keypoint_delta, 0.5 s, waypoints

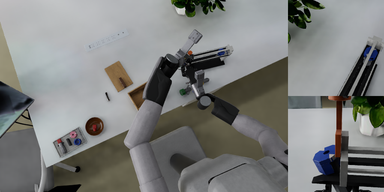R 250 1035 424, -32 15 94, 95 2 32, 30. L 238 899 424, 51 68 52, 73 -3 -69, 23. Camera 1120, 0 98 22, 100 0 0

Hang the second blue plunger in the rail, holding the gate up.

R503500504488500496516500504 L497502501490500509510500490
